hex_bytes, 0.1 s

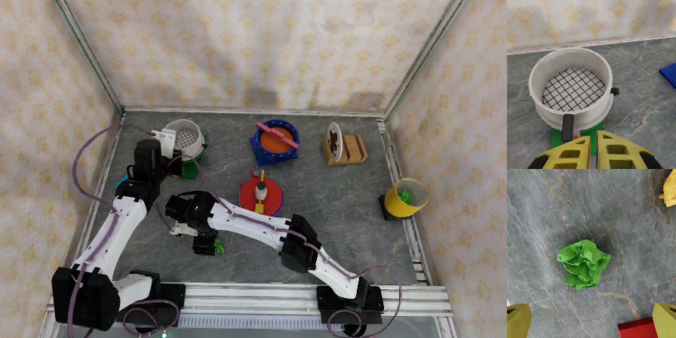R -117 902 274, -2 100 4, 9 -4 100, 76. L -227 769 503, 14 54 83, 99 0 -16, 0. Camera 995, 2 87 50, 100 -2 0

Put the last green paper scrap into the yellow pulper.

7FE8008158008008002BA800800800800800800FFF
